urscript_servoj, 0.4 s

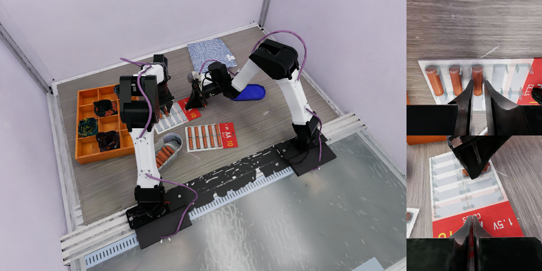R joints 28 127 59 45 -51 -12, 361 39 21, 13 96 -26, 98 -16 -13, 0. L joints -25 123 90 -44 -7 -26, 388 133 19, 23 1 -97, 5 -100 0, 13. Camera -265 248 873, 47 -21 -86, -42 -91 0
servoj([0.4925, 2.2213, 1.0314, 0.7782, -0.8881, -0.2142]) # right
rq_move(255) # right
servoj([-0.4445, 2.1470, 1.5775, -0.7766, -0.1164, -0.4612]) # left
rq_move(219) # left

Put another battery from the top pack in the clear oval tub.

servoj([0.4922, 2.2451, 1.0166, 0.7064, -0.8670, -0.2161]) # right
servoj([-0.4616, 1.7906, 1.3315, -0.7629, -0.1335, -0.5702]) # left
rq_move(255) # left
